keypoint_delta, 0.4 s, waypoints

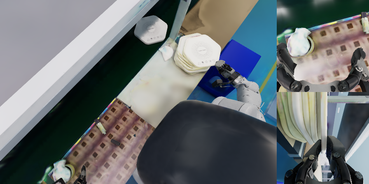R 509 888 480, -68 0 73, 0 -100 0, 10. L -319 811 -155, -46 59 66, 82 -2 58, 120. Camera 967, 0 95 30, 100 0 0

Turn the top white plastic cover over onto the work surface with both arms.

R489464486499490500499510500
